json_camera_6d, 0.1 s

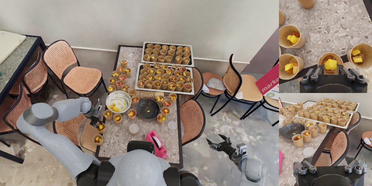R 464 277 1075, -25 -30 92, 95 -25 18, 90. L -297 252 1286, 18 61 77, -38 76 -52, 32. Camera 1298, 2 -56 -83
{"right": {"position": [0.464, 0.277, 1.075], "rotation": [-0.181, -0.919, -0.351, 0.950, -0.255, 0.178], "gripper": 0.090}, "left": {"position": [-0.297, 0.252, 1.286], "rotation": [0.909, 0.194, -0.370, -0.376, 0.765, -0.523], "gripper": 0.032}}

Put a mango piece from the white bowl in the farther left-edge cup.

{"right": {"position": [0.464, 0.277, 1.075], "rotation": [-0.181, -0.919, -0.351, 0.950, -0.255, 0.178], "gripper": 0.090}, "left": {"position": [-0.298, 0.257, 1.293], "rotation": [0.910, 0.197, -0.366, -0.376, 0.763, -0.526], "gripper": 0.026}}
